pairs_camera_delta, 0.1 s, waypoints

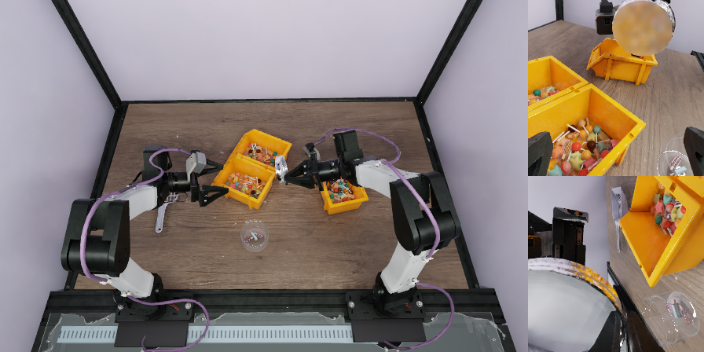R 70 6 950, -94 17 28, 33 51 79, 4. L -119 8 939, 96 -6 27, 24 70 -67, 87. Camera 965, -1 -52 -86

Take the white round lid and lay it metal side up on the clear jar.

R: position x=-40 y=-11 z=-31 rotation rx=+0.7 ry=-14.8 rz=+8.1 grip=-4 | L: position x=+55 y=-15 z=-23 rotation rx=+9.6 ry=+11.5 rz=+3.2 grip=+1
